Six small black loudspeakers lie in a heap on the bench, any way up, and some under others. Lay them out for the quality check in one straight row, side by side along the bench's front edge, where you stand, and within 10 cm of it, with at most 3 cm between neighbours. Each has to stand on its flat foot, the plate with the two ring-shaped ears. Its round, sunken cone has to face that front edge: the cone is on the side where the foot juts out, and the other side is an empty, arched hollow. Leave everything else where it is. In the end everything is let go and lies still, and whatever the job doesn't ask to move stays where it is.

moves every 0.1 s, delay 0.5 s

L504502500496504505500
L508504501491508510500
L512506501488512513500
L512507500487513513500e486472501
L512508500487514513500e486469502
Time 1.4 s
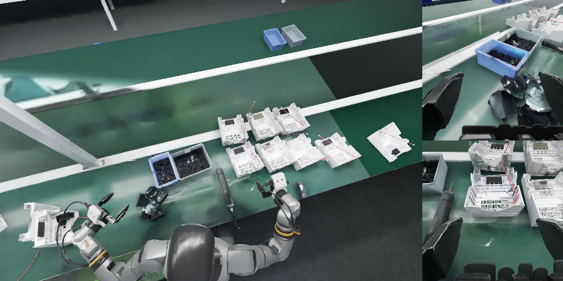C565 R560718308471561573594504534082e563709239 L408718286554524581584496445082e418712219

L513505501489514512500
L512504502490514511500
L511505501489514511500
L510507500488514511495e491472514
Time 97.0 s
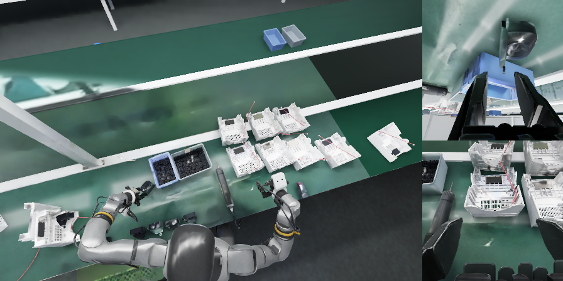C565 R560718308471561573594504534082e563709239 L424740298533586540420503560028e412669246

hold
hold
hold
L504509507500499502500
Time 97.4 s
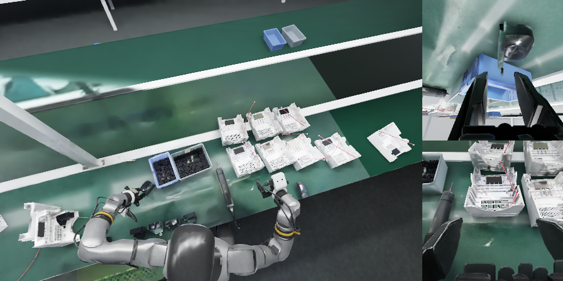C565 R560718308471561573594504534082e563709239 L423741298532586540419502559028e412669246

L507517514501498502500
L509520516
L505517516502499503500
L504513514502500503500
L503512512
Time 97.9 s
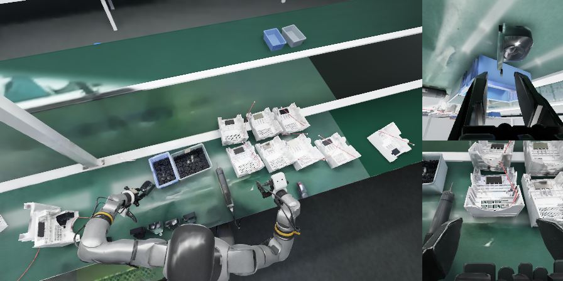C565 R560718308471561573594504534082e563709239 L423742298531586540419502559028e411671247

L501505508
L501500506
L501497504
L502496504
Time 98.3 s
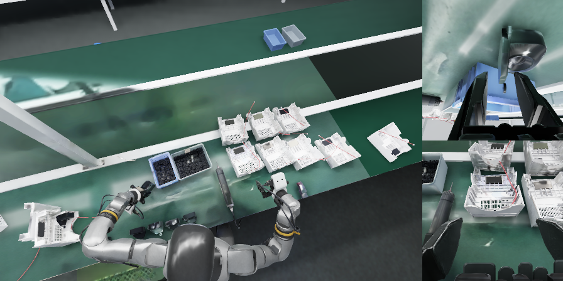C565 R560718308471561573594504534082e563709239 L427750302529587540418501558028e409681248

L503496505502500499472
L503496505502500499472
L503497503502501499486
L502498502501501499493
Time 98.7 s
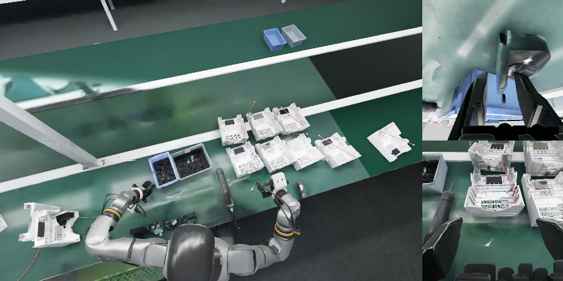C565 R560718308471561573594504534082e563709239 L427752303528587540418500557028e408685249

L502499501501500499493
L501500500500500500493
L501492500
L500485499
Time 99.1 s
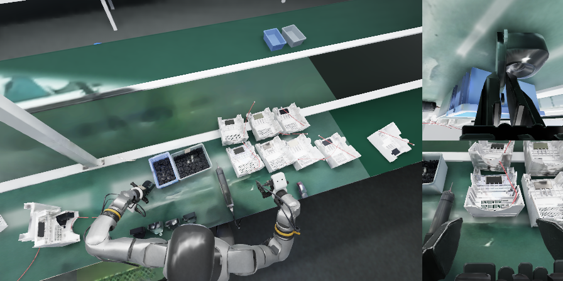C565 R560718308471561573594504534082e563709239 L427752304528587541418499557007e408685249

L500475500
L502470500
L503479499
L504491500
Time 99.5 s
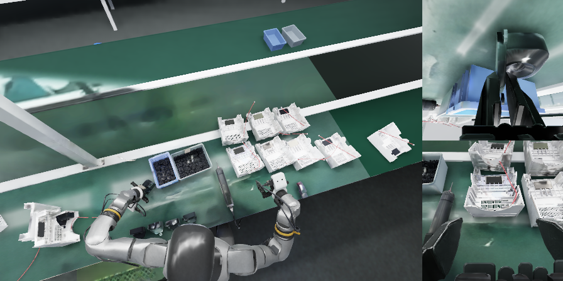C565 R560718308471561573594504534082e563709239 L427751304528586542418498558007e409684249

L503498500
hold
hold
hold
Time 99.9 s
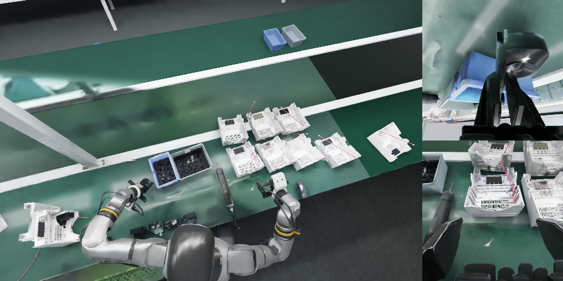C565 R560718308471561573594504534082e563709239 L426743304527587542419497558007e409678248

L497500500497493500493
L494500500495486500493
L492501499494480500493
L491501497493479500493
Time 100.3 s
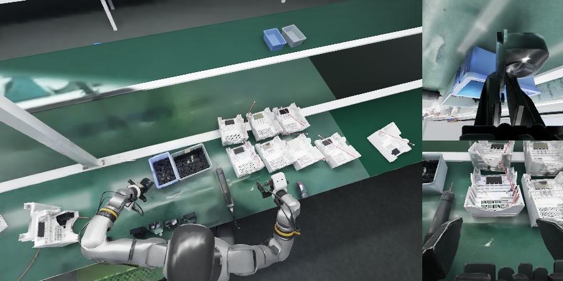C565 R560718308471561573594504534082e563709239 L427742304528587541419498558007e410676248

L492501497494478500493
L492501497494478500493
L493502497495478500493
L493501498495478500493
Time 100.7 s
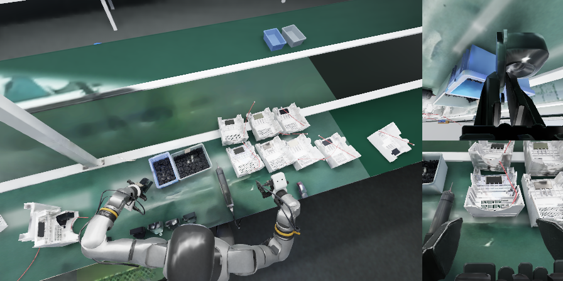C565 R560718308471561573594504534082e563709239 L426741305524588541413500550007e410677248

L493501498496477500493
L493501498496477500493
L493501498497477501493
L493500499498478500493
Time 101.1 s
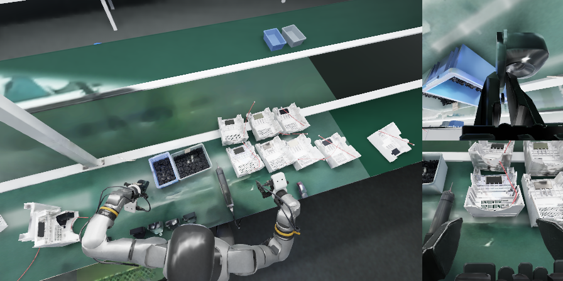C565 R560718308471561573594504534082e563709239 L423741304512591540403501525007e409678248

L493500498499478501493
L493501497499477501493
L493503496499477501493
L493504496500477501493
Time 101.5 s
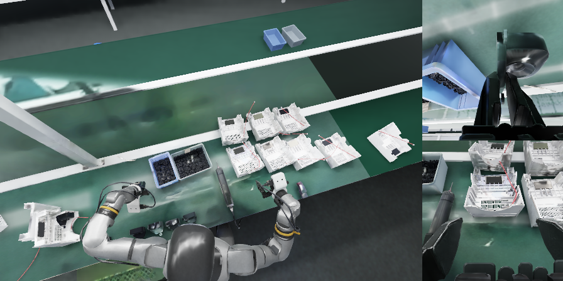C565 R560718308471561573594504534082e563709239 L419742304498593537400500495007e409680249

L493503496500477501493
L493503496501477501493
L493503496501477501493
L492503496502477502493
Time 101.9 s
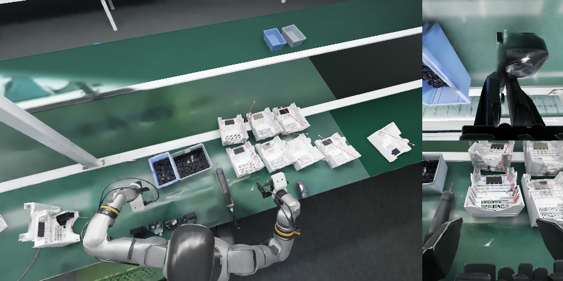C565 R560718308471561573594504534082e563709239 L416741304486592535405498468007e409681249

L493503496503478503493
L492502495503478503493
L492502495504478503493
L491502496504478503493e500518502
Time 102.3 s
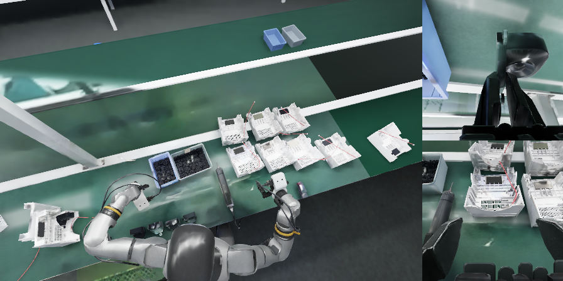C565 R560718308471561573594504534082e563709239 L414741304476592533416497446007e409682249

L493507496504482503493e500521502
L493508500505485504493
L494511502504491504493
L496514500502496503493
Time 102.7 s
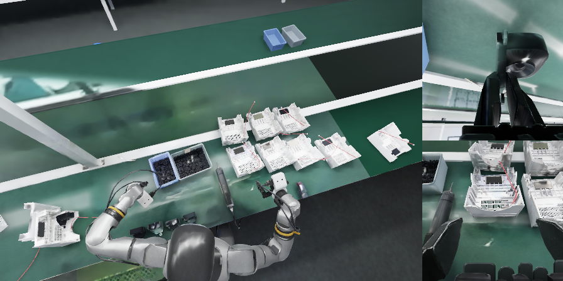C565 R560718308471561573594504534082e563709239 L411741303466589529433498426007e409685250

L496514499500498503493
L498512500
L499510499
L499507500e500499502
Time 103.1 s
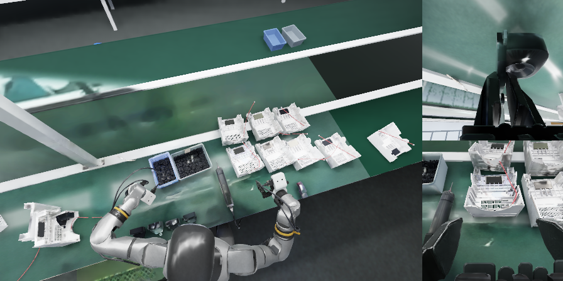C565 R560718308471561573594504534082e563709239 L409745302458587524452501412007e409692251

L500507501e500499502
L501510499
L501511498
L502507499
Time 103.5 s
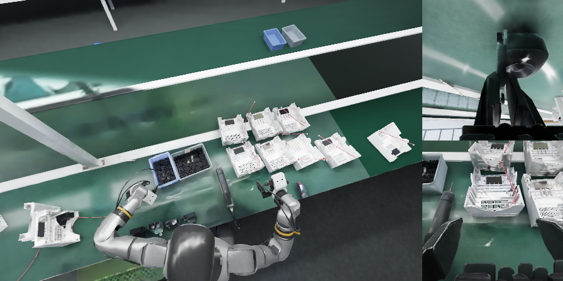C565 R560718308471561573594504534082e563709239 L408749302456587523454500411007e410696251

L500503500
hold
hold
hold
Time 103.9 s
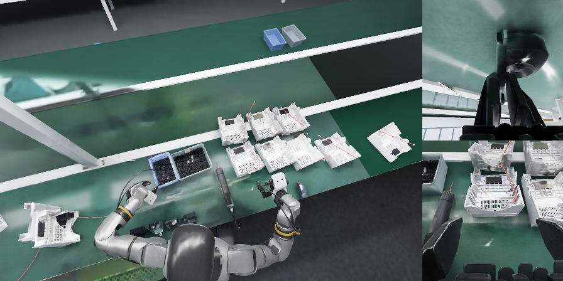C565 R560718308471561573594504534082e563709239 L408751302455587523454500411007e410696252

hold
hold
hold
hold
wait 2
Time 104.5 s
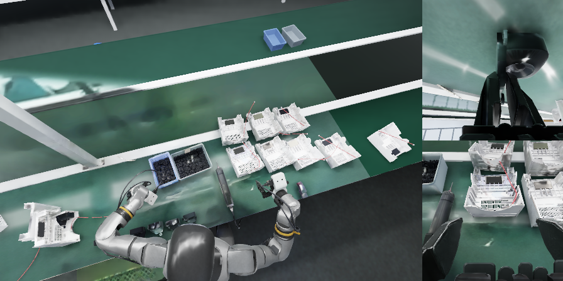C565 R560718308471561573594504534082e563709239 L408752302455586523454500411007e410697252

hold
hold
hold
L501501499500500499518
L501501499500500499518
L501501499500500499513
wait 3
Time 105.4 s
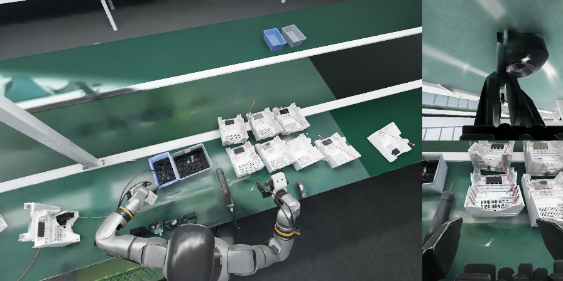C565 R560718308471561573594504534082e563709239 L408752302455586524453500412009e410697252

hold
L506487497
L512475494
L513466494500498497500
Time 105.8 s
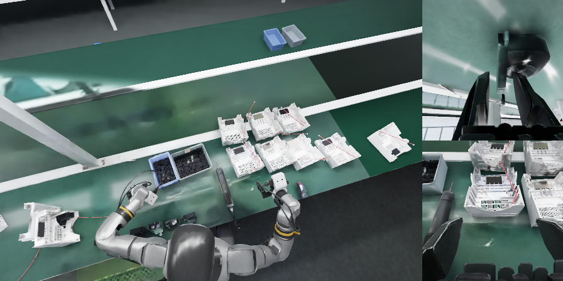C565 R560718308471561573594504534082e563709239 L408752302455586524453501412024e410697252

L512464495500496494500
L508470496498493489519
L506477498498490485519
L504487499497489482529
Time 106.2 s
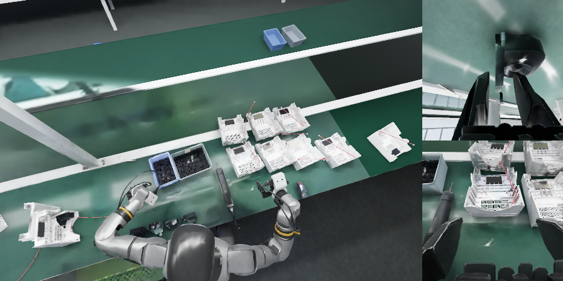C565 R560718308471561573594504534082e563709239 L410749301455586523453499412024e409695251

L503493500498488481520
L503497500499488480529e501484498
L502497500499488480520e501484497
L502498498499487480510
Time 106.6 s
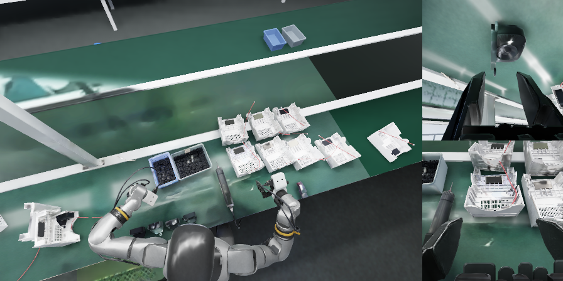C565 R560718308471561573594504534082e563709239 L413739298463591517459500409042e409687250

L503500498499487479500
L502498499501487480500
L503497502502488480500
L502495503503487480500
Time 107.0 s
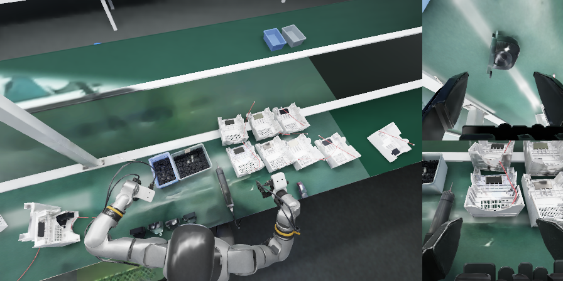C565 R560718308471561573594504534082e563709239 L413737297482598510474505404079e409682249

L502495503504487479500
L500496502504486480500
L500496502505486480500
L499496503505486481500
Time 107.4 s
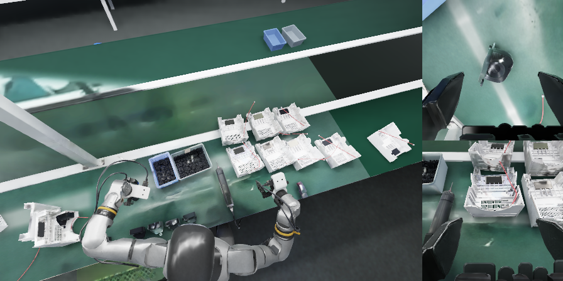C565 R560718308471561573594504534082e563709239 L414739295505600505490506401080e409679248

L498496503506485481500
L497496503507485481500
L496496502507484482500
L494495504508484483500
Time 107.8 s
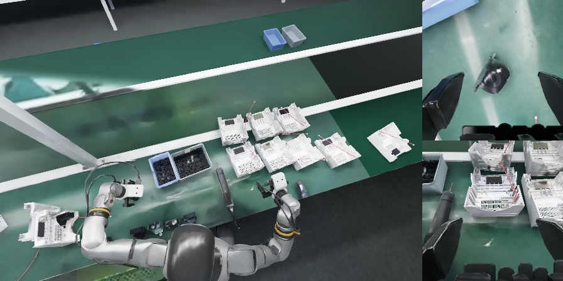C565 R560718308471561573594504534082e563709239 L415738294525596509505508400080e409677247

L493495503508484483500
L491495503508483484500
L490496501508483485500
L488496501508482485500
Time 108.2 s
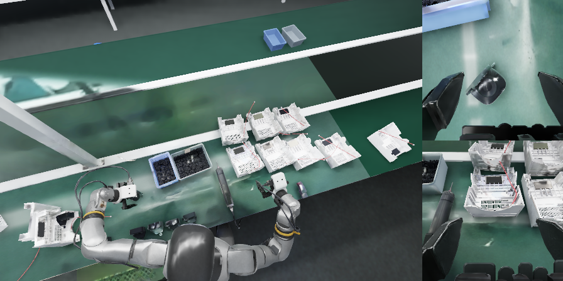C565 R560718308471561573594504534082e563709239 L415739293545588518523509403080e409677247

L487496500509482486500
L486496500509481487500
L485497499509481489500
L484505498509480490500
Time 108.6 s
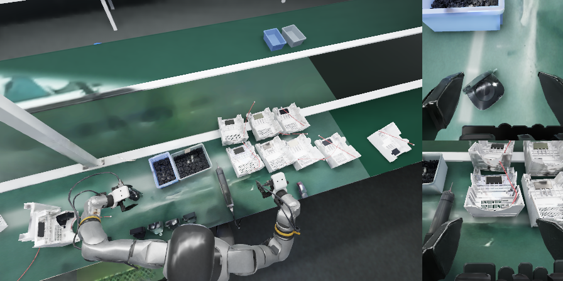C565 R560718308471561573594504534082e563709239 L414738293557575534543509410080e409680246

L483513496509480491500
L482521495508481492500
L482522495506483495500e502534481
L483520495505486497500e504530483
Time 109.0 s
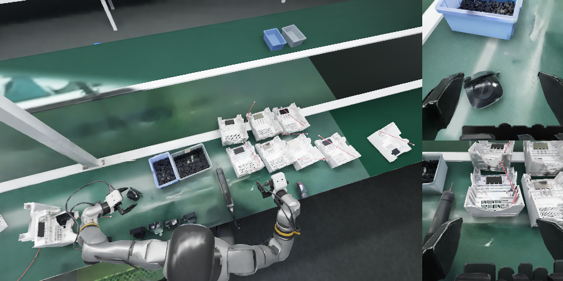C565 R560718308471561573594504534082e563709239 L411738292561560552562506422080e408684244

L487509498503492500500
L489507500502494500500
L492509498501495499500
L492512497502494499500
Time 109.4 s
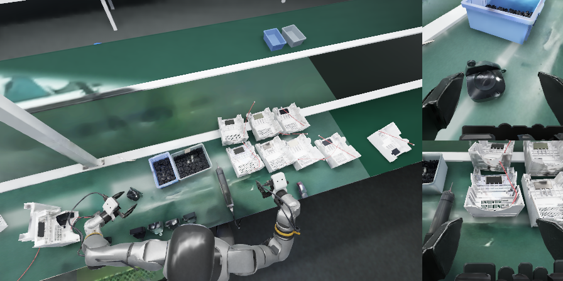C565 R560718308471561573594504534082e563709239 L408743291554545571579502438080e407692239

L492510496501495499500
L492508496501495500500
L492507497501495500500
L492507497501495499500
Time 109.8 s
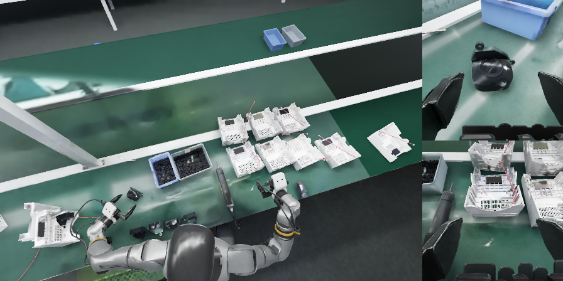C565 R560718308471561573594504534082e563709239 L405749290547539579586501448080e409700235

L493506498501495499500
L493504498500497500500
L495502498
L496501499
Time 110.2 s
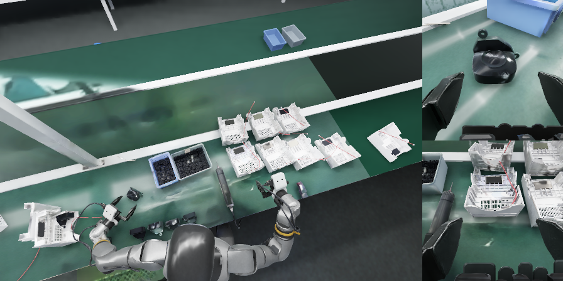C565 R560718308471561573594504534082e563709239 L403752289544536582588500453080e411706235

L497501498
L497501498
L497501498
L497501499
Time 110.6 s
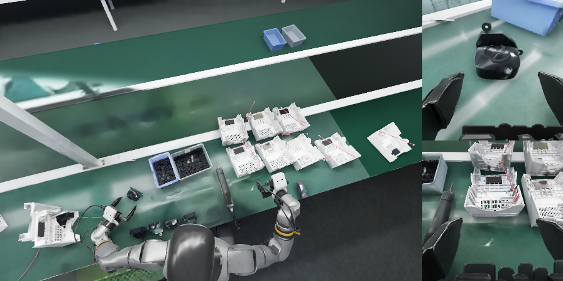C565 R560718308471561573594504534082e563709239 L403753289542534584590500455080e412708235

L498501499
L499501499
hold
hold
L504501509494501503500
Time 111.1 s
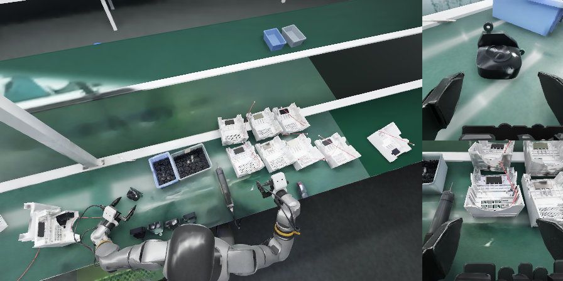C565 R560718308471561573594504534082e563709239 L402753289541534584590500456080e412708235

L508503517487501506500
L515509520486503505500
L518516518489502502500
L514516516494501501500
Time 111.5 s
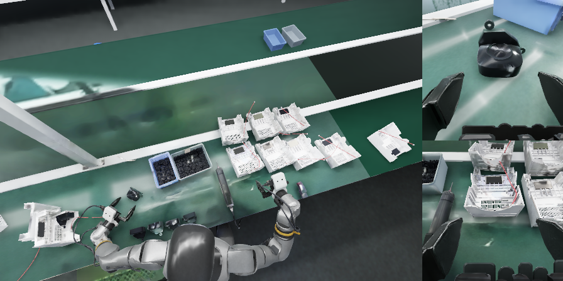C565 R560718308471561573594504534082e563709239 L402754289541535584590500456080e411706235

L510513515497501502500
L507509509
L503506503
hold
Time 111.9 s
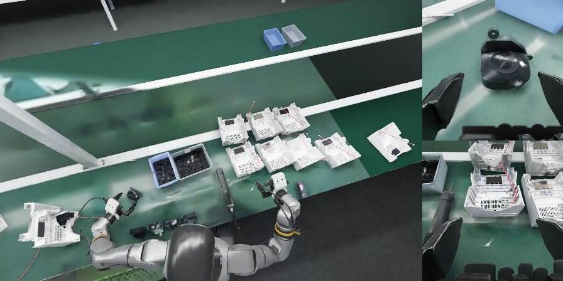C565 R560718308471561573594504534082e563709239 L404754295539547579589500455080e409701238

L501500502
L502499502500501500460
L503499502500501500460
L502500501500501500460
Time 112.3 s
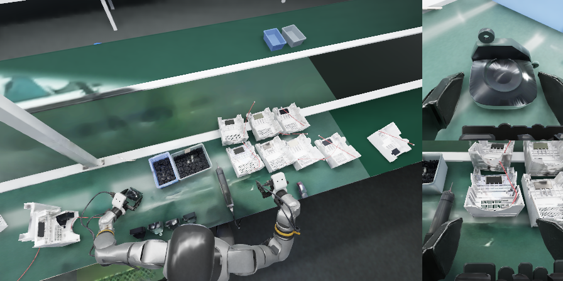C565 R560718308471561573594504534082e563709239 L407758299539550577589500455080e409702241

L501499502501500500460
L500499501501500500460
L500499500501500500460
L500492500
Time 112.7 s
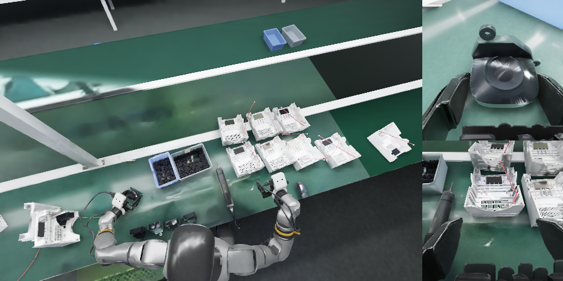C565 R560718308471561573594504534082e563709239 L407759299539551576589500455058e409702241

L500484500
L500474501
L501467504
L502477504
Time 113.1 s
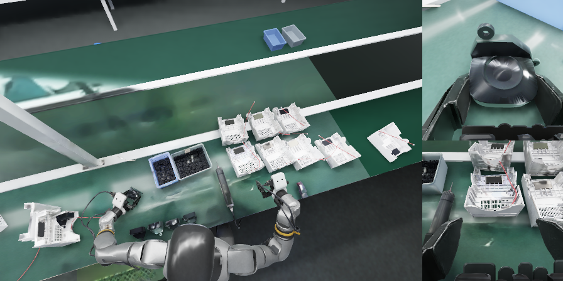C565 R560718308471561573594504534082e563709239 L407758299539551577589500454058e409701241

L502488504502499497490
L501496503
L499498501
hold
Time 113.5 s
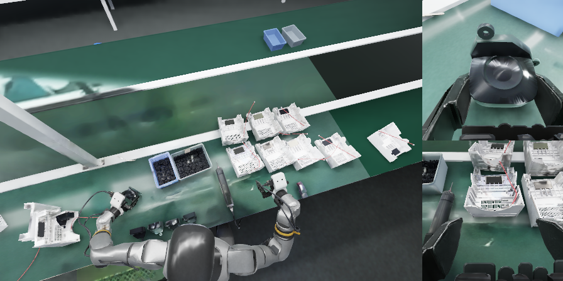C565 R560718308471561573594504534082e563709239 L407751298539553576589501453058e408696240

hold
hold
hold
hold
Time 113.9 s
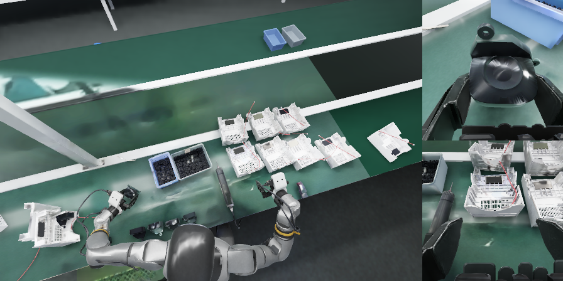C565 R560718308471561573594504534082e563709239 L407749299540551576589500454058e407692240

hold
L511489504494505503490
L523477509489510506490
L526477510487512510490
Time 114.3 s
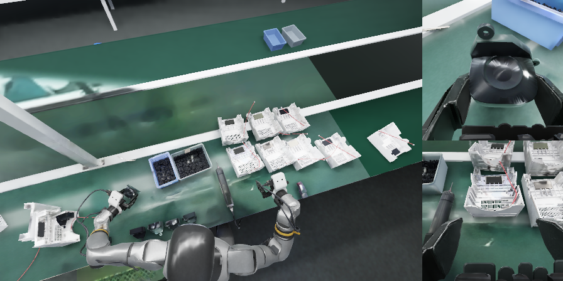C565 R560718308471561573594504534082e563709239 L407748299540550577589500454058e407690241

L522485508488511511490
L512495505489509515490
L506498506491509518490
L500501505492509519490
L497501506492509520490
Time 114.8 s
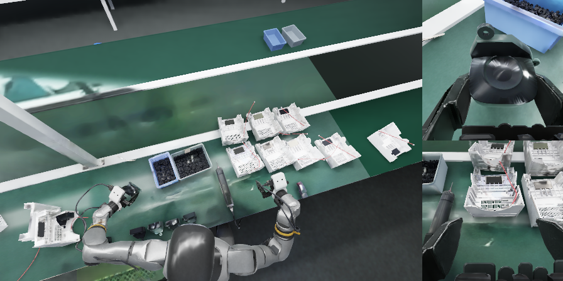C565 R560718308471561573594504534082e563709239 L411742301542559569585502447058e408683244

L490500508495507522490
L484498509498506524490
L479497510500505525490
L477498509501504525490
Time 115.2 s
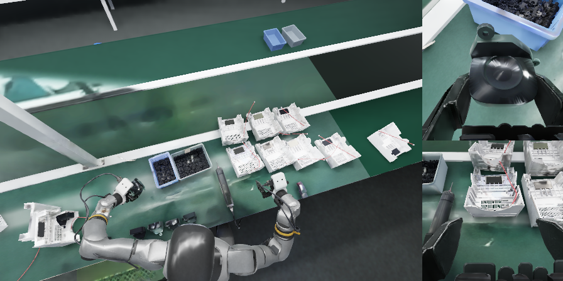C565 R560718308471561573594504534082e563709239 L415740303535576555577510437058e411673248

L476497511501504525490
L476496511501504525490e493514494
L475492513503504525490e492519492
L473489514505503526490
